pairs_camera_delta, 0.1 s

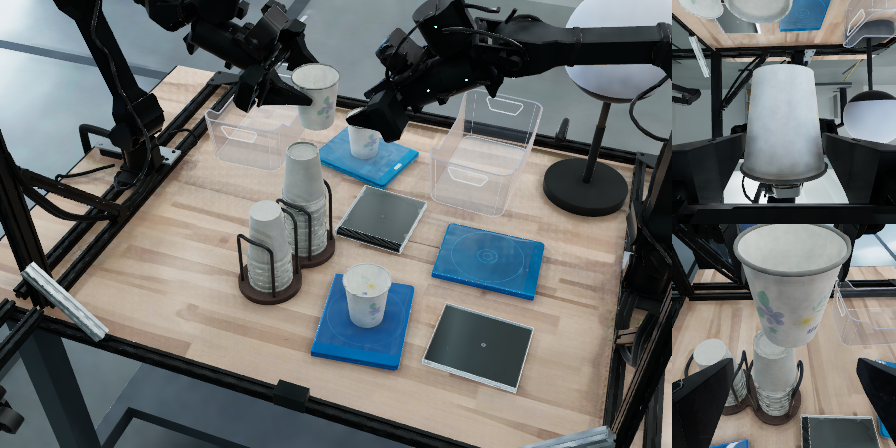R 40 -173 1129, -79 20 57, 36 -60 71, 73. L -33 -204 1139, 88 47 -2, 35 -64 68, 69. Camera 917, 0 -75 -66

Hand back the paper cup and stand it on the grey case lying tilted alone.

R: position x=-24 y=-1 z=+11 rotation rx=+1.4 ry=-0.2 rz=-1.1 grip=+1 | L: position x=-1 y=+1 z=+0 rotation rx=-1.3 ry=-0.7 rz=+0.1 grip=-3
